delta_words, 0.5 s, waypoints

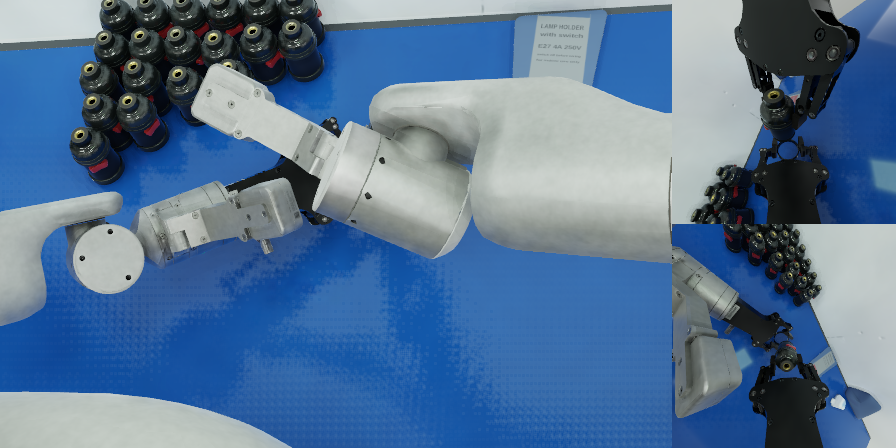R -118 722 425, -21 80 57, 48 -42 77, 39. L -138 801 471, 83 30 47, 24 57 -79, 39. Camera 861, -17 88 44, 98 19 0

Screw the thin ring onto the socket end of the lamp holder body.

R left 3 down 2 away 1 tipaway 0 close 39 L left 4 up 8 away 9 tipaway 2 close 39
